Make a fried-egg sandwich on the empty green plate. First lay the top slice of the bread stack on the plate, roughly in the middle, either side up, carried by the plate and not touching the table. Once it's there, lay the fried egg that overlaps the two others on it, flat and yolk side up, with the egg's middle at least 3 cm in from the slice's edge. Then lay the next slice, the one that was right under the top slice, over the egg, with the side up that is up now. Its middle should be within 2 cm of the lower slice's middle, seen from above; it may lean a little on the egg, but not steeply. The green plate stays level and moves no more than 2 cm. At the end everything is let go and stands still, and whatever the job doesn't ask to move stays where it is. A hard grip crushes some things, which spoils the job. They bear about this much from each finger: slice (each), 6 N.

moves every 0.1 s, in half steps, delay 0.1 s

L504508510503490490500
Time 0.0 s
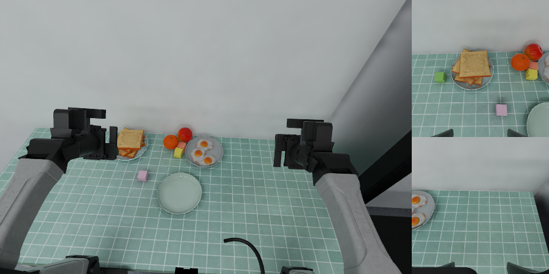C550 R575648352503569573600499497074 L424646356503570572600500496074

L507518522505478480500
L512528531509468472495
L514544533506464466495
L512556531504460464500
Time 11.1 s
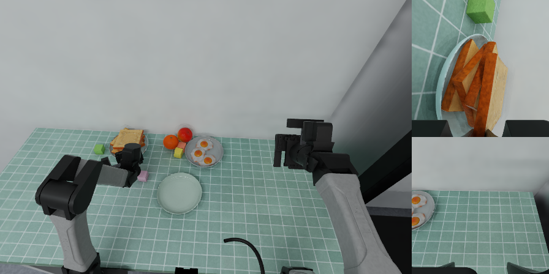C550 R575648352503569573600499497074 L431694397461541582482409537014

L501452512535500516500
L505444512533500514494
L505442512531500512494
L504444510529500511500
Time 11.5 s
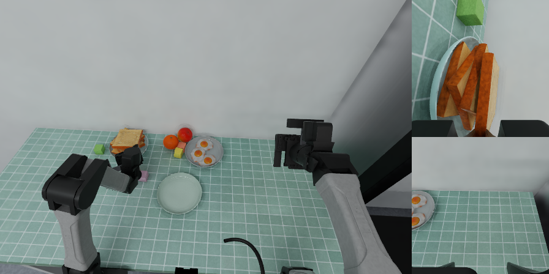C550 R575648352503569573600499497074 L431691398459530586488405527010

L504448506524500509500
L506454502523500511500
L508454500523502511500
L510450496520502509500
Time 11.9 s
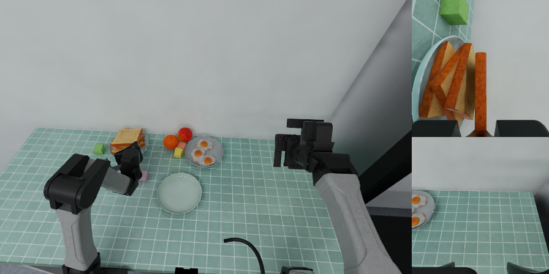C550 R575648352503569573600499497074 L431687399458522588491402520008

L510446492518500509500
L508450494516500507500
L508450498514500505500
L506450502514500503500
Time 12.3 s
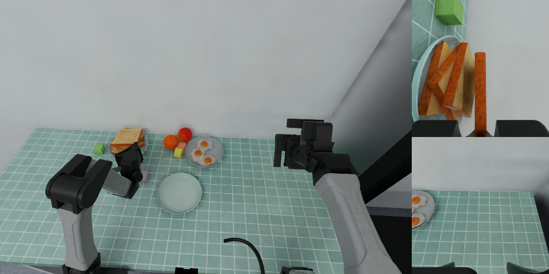C550 R575648352503569573600499497074 L431687397458519589494402518008

L504452502514500501500
L504452502514500501500
L504452502514500501500
L504454502514500501500
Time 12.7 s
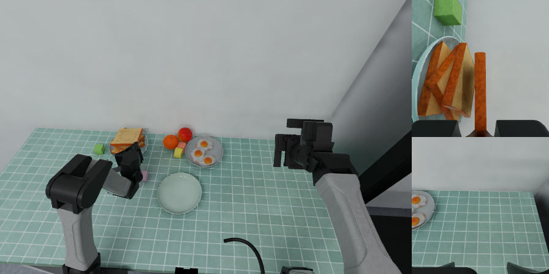C550 R575648352503569573600499497074 L432686397458518589494402517008

L504460502512500499500
L502468502510500499500
L500484500
hold
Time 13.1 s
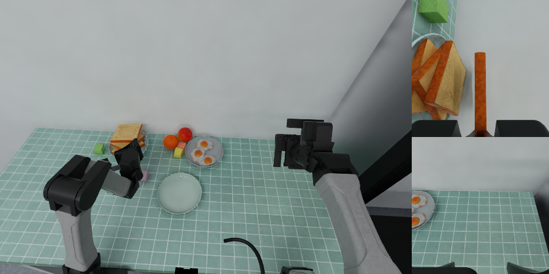C550 R575648352503569573600499497074 L432680398458512590494401511008

L500506500
L500506500
L500506500
L500506500
L500506500
L500506500
L500506500
L500506500
L500506500
L500506500
L500506500
L500506500
L500506500
L500506500
L511506483498510500500
L520508467496520500500
L535508446496536500500
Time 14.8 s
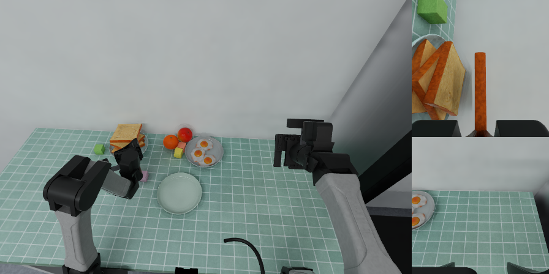C550 R575648352503569573600499497074 L432684395459515590495401515008

L551488439502548498500
L561468439510556497500
L567462439512560495500
L565464439512560495500
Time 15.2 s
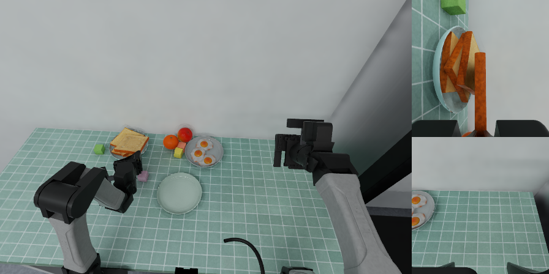C550 R575648352503569573600499497074 L440687382483521596499402521008

L563466437512560495500
L565470433512562497500
L566474429510562497500
L566474427510564497500
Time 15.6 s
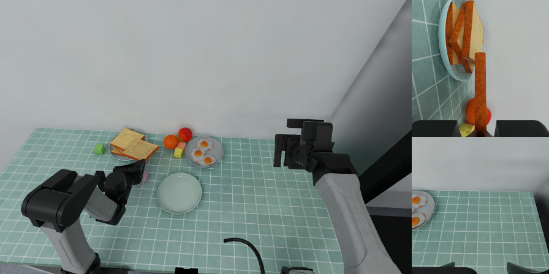C550 R575648352503569573600499497074 L447688370509523597503403523008

L566472427510564497500
L566472425510564497500
L566476421510562497500
L566478417510562497500
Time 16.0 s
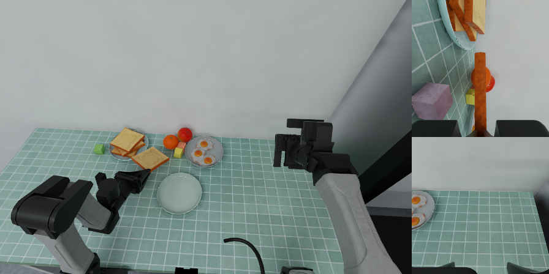C550 R575648352503569573600499497074 L454687360533524592506403523008

L564482415508562498500
L560482415508562498500
L558482415508562498500
L556490411506562500500
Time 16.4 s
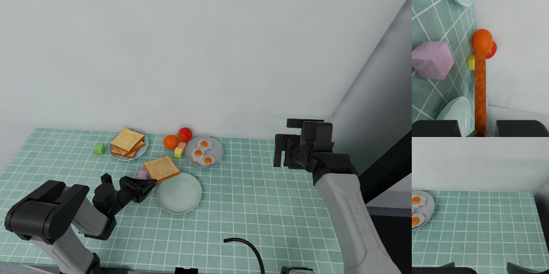C550 R575648352503569573600499497074 L464686347559522578511402519008

L554496413504560500500
L539500430500546500500
L535514440496540502500
L529524448496534502500
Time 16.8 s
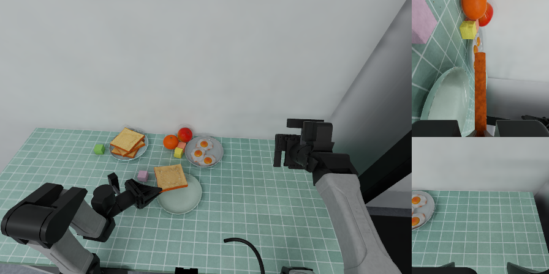C550 R575648352503569573600499497074 L468685340572520566514402515008

L530528452494530502500
L526532457494528502500
L518520467498522502500
L513516477500516502500
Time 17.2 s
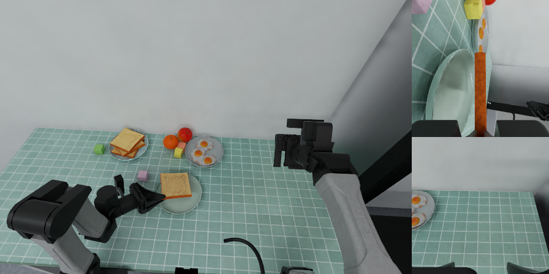C550 R575648352503569573600499497074 L472690334579524557517403517008

L511516487502510500500
L509520490500508500500
L510520494502508500500
L508510498504506500500
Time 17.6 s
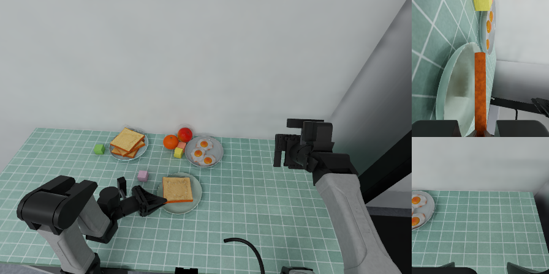C550 R575648352503569573600499497074 L472693333580526555518404520008

L508506500506506500500
L506502500508506500500
L506498502508506500500
L506496502508504500500
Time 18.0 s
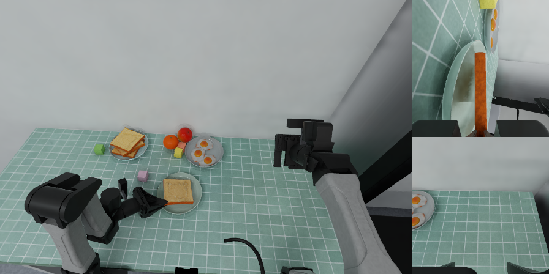C550 R575648352503569573600499497074 L473695333580527554519404520008

L506494502508504500500
L504494504508504500500
L504496504506504500500
L502496504506504500500
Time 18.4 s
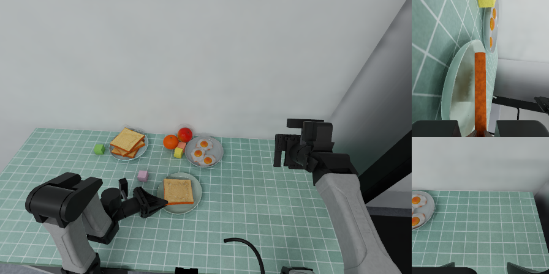C550 R575648352503569573600499497074 L473694333580526554519404518008

L502496504
L502496502
L502496502
hold
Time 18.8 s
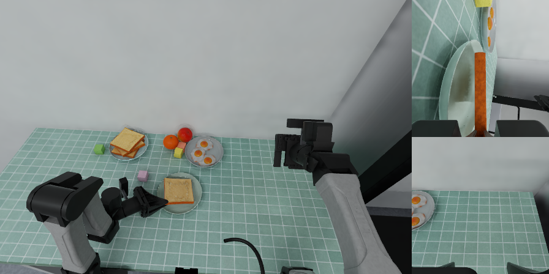C550 R575648352503569573600499497074 L473694333581525553519403516008

hold
hold
hold
hold
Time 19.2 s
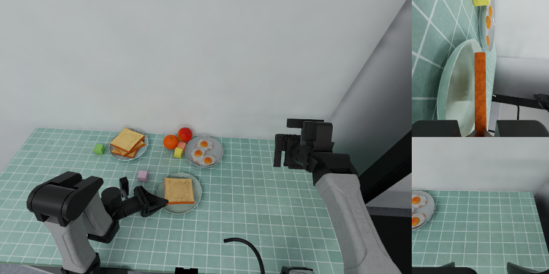C550 R575648352503569573600499497074 L473694333581525553519403515008

L502504502496498504513
L504504504492498508513
L506504506483498521516
L506502506476498533507
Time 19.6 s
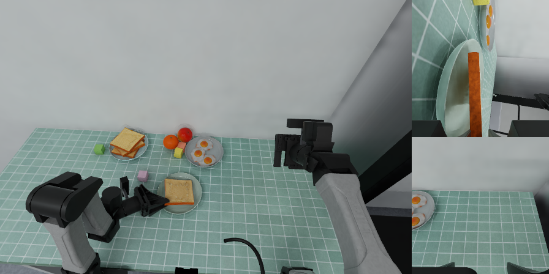C550 R575648352503569573600499497074 L475691334582527551522404514028

L504512506466496544511
L498538496455492552500
L489572483441490557505
L483586471437488561500
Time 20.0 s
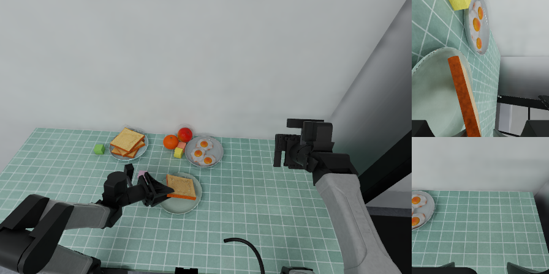C550 R575648352503569573600499497074 L478687338577540550536408518036

L472576465443490557500
L466558464453490552500
L456534460466492542500
L452516456476494531500
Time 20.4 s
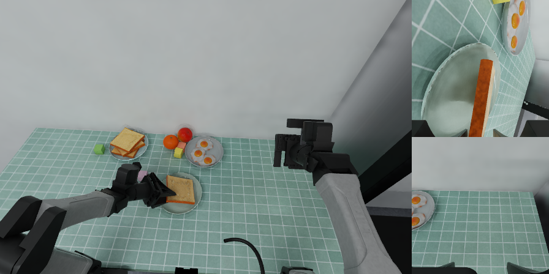C550 R575648352503569573600499497074 L476693336564566540555425537036

L450492454483494523500
L450474458487496517500
L446456463491494512500
L442444465493494510500
